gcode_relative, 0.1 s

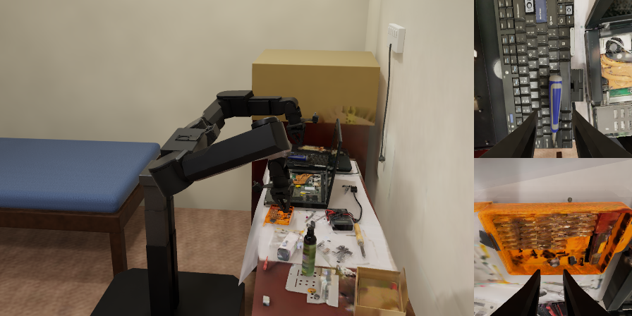R 479 -52 39, 21 -4 -98, 15 99 -1, 24. L 523 441 130, 28 -1 -96, -15 -99 -4, 37. Base. Camera 503 -1644 807, -12 93 -34, 99 12 0

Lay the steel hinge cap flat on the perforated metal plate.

T1 G91 G1 X-0.5 Y0.9 Z-3.5 A0.2 B0.4 C-0.1 S23.9
T2 G91 G1 X0.0 Y0.0 Z0.0 A0.0 B0.0 C0.0 S37.6
